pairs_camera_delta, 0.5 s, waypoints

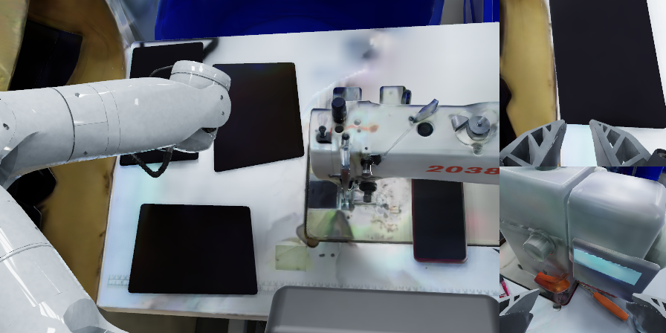R 565 92 704, -12 -45 89, 93 -36 -5, 79. L -160 -48 1026, -34 10 93, 91 29 30, 20. Camera 941, -19 -41 -89

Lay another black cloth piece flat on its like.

L: position x=-25 y=+190 z=-56 rotation rx=-13.7 ry=+3.1 rz=-12.3 grip=+1
